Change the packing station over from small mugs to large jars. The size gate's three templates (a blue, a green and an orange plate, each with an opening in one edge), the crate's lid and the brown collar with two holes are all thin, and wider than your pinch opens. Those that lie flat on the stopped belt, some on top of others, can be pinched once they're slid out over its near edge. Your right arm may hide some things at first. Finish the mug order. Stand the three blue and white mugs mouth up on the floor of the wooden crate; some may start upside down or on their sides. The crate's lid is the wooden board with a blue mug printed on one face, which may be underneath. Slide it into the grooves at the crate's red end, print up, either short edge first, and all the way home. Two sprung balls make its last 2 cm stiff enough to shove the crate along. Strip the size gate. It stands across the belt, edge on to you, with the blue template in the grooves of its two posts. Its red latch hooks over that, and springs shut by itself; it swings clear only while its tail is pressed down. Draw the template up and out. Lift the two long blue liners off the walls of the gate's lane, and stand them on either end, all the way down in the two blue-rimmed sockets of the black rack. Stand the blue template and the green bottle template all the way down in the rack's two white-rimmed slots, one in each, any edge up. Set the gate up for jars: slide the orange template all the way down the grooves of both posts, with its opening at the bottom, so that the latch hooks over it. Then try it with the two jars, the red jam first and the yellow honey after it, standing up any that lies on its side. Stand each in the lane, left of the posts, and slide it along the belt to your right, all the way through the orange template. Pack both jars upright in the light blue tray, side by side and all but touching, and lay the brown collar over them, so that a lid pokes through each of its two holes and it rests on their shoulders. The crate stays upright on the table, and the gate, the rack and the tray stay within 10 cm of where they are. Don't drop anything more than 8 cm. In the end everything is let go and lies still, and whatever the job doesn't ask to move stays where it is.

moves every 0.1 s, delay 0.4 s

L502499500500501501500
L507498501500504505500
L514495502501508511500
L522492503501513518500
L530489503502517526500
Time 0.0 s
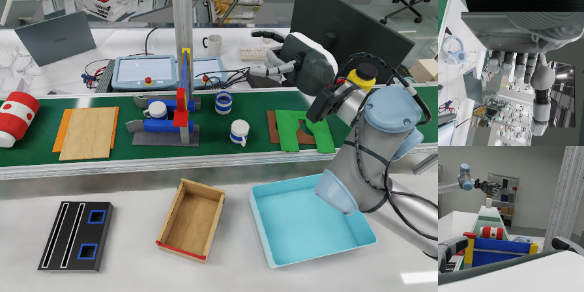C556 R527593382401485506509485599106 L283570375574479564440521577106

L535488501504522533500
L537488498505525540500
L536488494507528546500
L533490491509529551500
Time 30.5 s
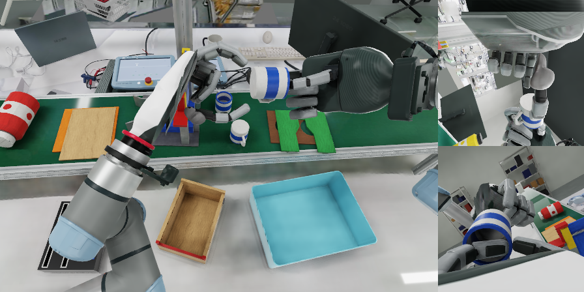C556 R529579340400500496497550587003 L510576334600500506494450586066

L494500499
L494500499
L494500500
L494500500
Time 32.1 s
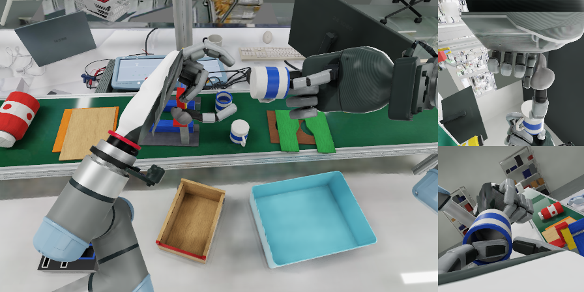C556 R529579340400500496497550587003 L505576334600500506494450586067

hold
hold
hold
hold
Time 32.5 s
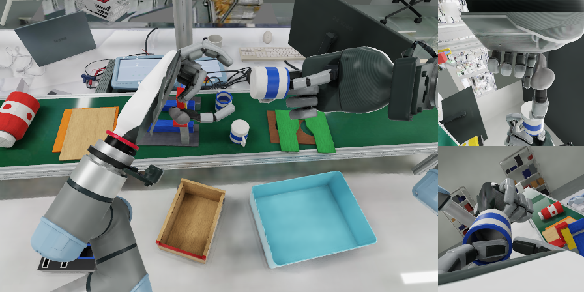C556 R529579340400500496497550587003 L504576334600500506494450586067

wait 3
R497504501
R490517504502499497500
R479536507505498492500
R466561509509496486500
R454587508512494479500
R444612502515491473500
R454593499513492477500
R451608490514490473500
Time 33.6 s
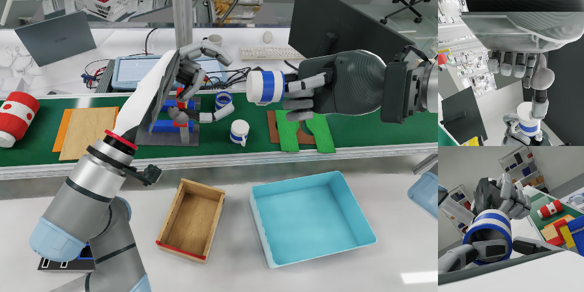C556 R526584341400504495498548588003 L504576334600500506494450586067

R450621478516487468500
R460598480513490473500
R458612467515486468500
R460618455516483464500
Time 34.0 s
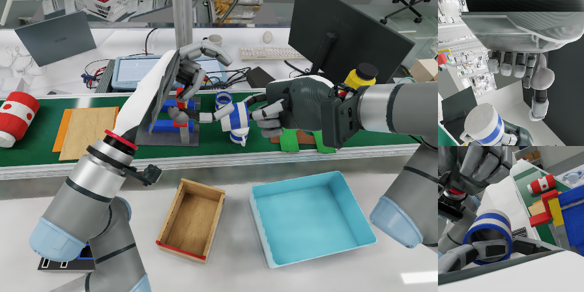C556 R515605342403522491500539592003 L504576334600500506494450586067

R469595461513486471500
R470600450515483467500
R473597442515481465500
R476596434516479463500
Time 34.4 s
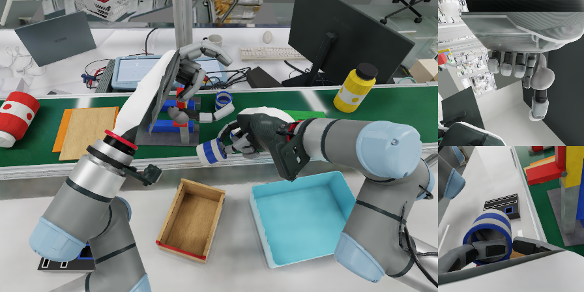C556 R504631337412546486500528596003 L504576334600500506494450586067

R480587432515479464500
R485571438514480469500
R489551451510485476500
R493532467507490485500
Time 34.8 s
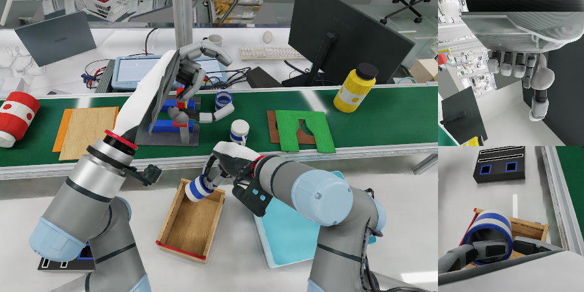C556 R496656326431570482492518598003 L504576334600500506494450586067

R496518481504494491500
R498509490502497495500
R499505496501498498500
R499502498
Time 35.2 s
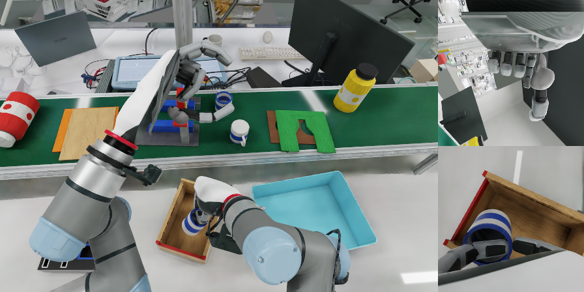C556 R492674311455588481480511597003 L504576334600500506494450586067

R500501500
hold
hold
hold
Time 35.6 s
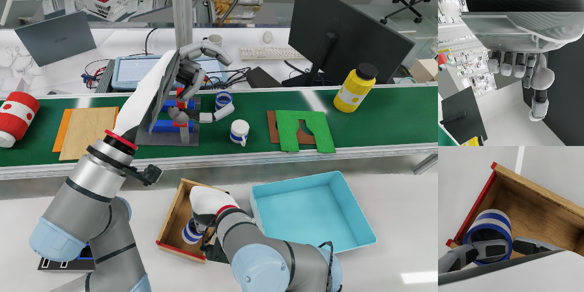C556 R491677307461590482477510597003 L504576334600500506494450586067

R500504500502499497500
R499512499507496489500
R496519497513491478500
R493522494518487469500
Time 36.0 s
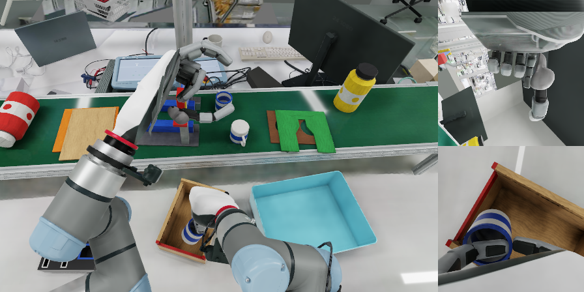C556 R491677307461590482476509597003 L504576334600500506494450586067

R492519492520485465500
R492513492518486469500
R494507493513490478500
R496502495508494486500
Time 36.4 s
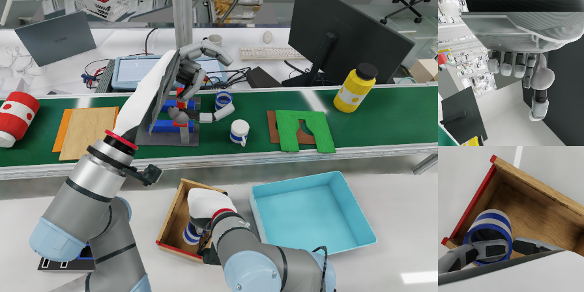C556 R491680307470594485474507596003 L504576334600500506494450586067

R497500497504497493500
R498500498502498496500
R499499499
hold
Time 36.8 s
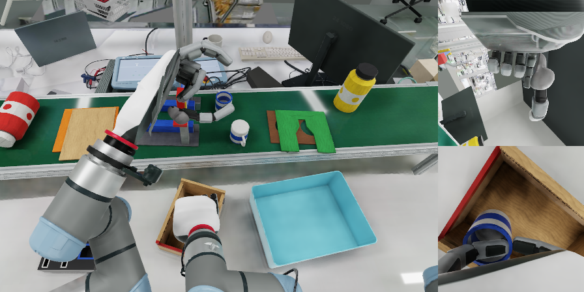C556 R489684305496600497464501593003 L504576334600500506494450586067

hold
hold
hold
hold
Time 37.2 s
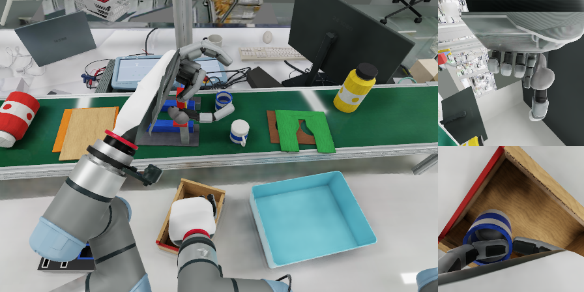C556 R489684305500600500462500593003 L504576334600500506494450586067

R500506500501500501500
R500512499502500500500
R501515498
R502520499
R502522499
R502522500
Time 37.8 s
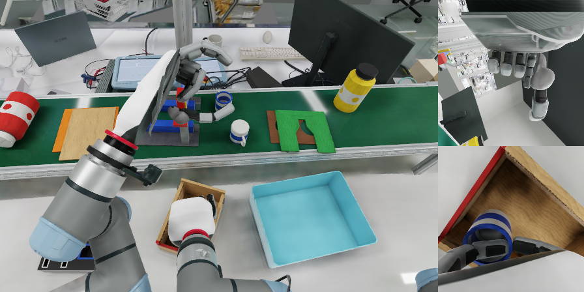C556 R489684305501600500462500592003 L504576334600500506494450586067

R501520500
R501517500
R501514500
R501511500
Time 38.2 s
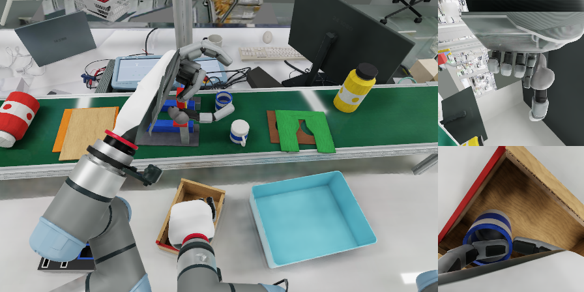C556 R489688304501600502462499592003 L504576334600500506494450586067

R501509500
R502508500
R502506500
R502505499
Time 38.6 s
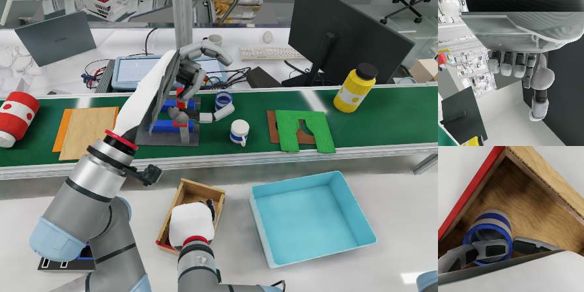C556 R489692304501600502462499592003 L504576334600500506494450586067

R502505499500500500517
R503505499500500500517
R503505499500500500511
R501502500
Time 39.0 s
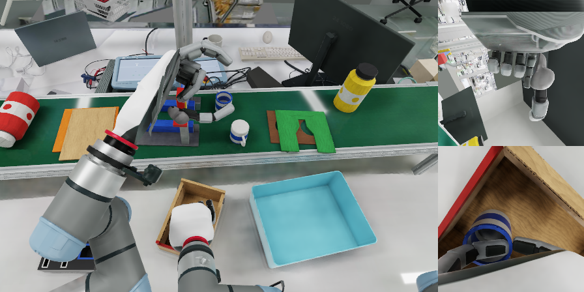C556 R488693305501600502462498592003 L504576334600500506494450586067

R501502500
hold
R501495500
R501488500
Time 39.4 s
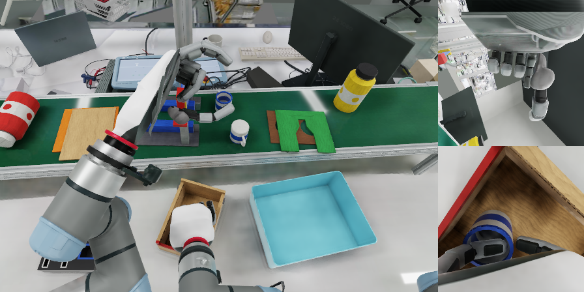C556 R489694304501600502462498592010 L504576334600500506494450586067

R500485500
R499480500
R499478500
R499476500
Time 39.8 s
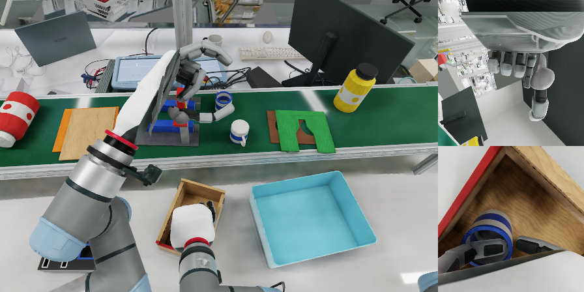C556 R489694304501600503462498592010 L504576334600500506494450586067

R499476501
R499474501
R499474501
R499478501
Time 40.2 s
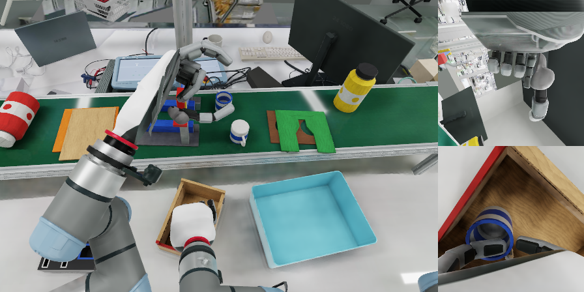C556 R489691304501600503462498592011 L504576334600500506494450586067

R499478501
R498478502
R498477502
R498477502
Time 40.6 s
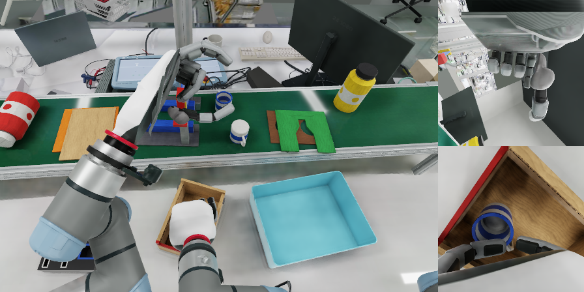C556 R489686304501600503462498592011 L504576334600500506494450586067

R499481501
R499486501
R499491501
R499494501
